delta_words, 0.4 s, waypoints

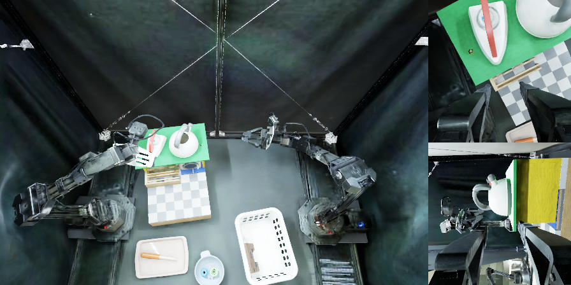R 135 999 523, -99 -1 15, -1 100 0, 36. L -259 909 387, 13 91 40, 96 -1 -29, 35. Camera 1244, 0 90 44, 100 0 0

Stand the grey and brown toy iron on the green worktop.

R right 1 tipaway 0 close 1 L right 1 down 2 tipleft 1 open 1
